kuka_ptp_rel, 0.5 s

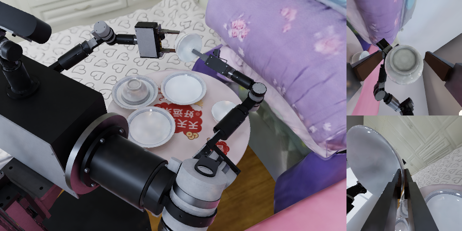R joints 142 -98 -66 -45 71 93 -40, 643 -113 234, 13 99 8, 69 -3 -72, 4. L joints -120 -100 121 -83 -80 39 -36, 634 -31 258, 29 -95 14, 9 17 98, 74. Camera -252 -548 1059, 54 32 -78, 52 -85 0

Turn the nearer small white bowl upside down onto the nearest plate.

R: GRIP(0.0)
L: PTP_REL {A1 -0.86, A2 1.37, A3 2.75, A4 0.43, A5 -2.00, A6 -2.72, A7 0.00}
